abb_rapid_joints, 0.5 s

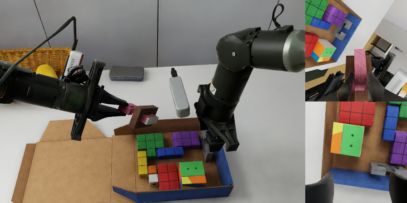R joints 36 100 -68 7 62 -65, 247 -91 154, -8 12 -99, 99 15 -6, 54. L joints -7 92 -50 -72 63 1, 294 89 211, 10 -86 -51, 54 -38 75, 14. Camera -85 41 652, 66 -3 -75, -5 -100 0
T_ROB_R: MoveAbsJ [35.6,99.8,-68.2,7.0,61.8,-65.5], vmax, fine, tool0;
T_ROB_R: g_MoveTo 53.9;
T_ROB_L: MoveAbsJ [-7.2,92.4,-50.5,-72.4,62.9,1.0], vmax, fine, tool0;
T_ROB_L: g_MoveTo 13.9;

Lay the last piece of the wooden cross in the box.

T_ROB_R: MoveAbsJ [36.0,86.5,-60.5,25.3,62.0,-86.8], vmax, fine, tool0;
T_ROB_R: g_MoveTo 35.8;
T_ROB_L: MoveAbsJ [-18.2,92.1,-45.1,-71.5,60.9,15.7], vmax, fine, tool0;
T_ROB_L: g_MoveTo 0.0;
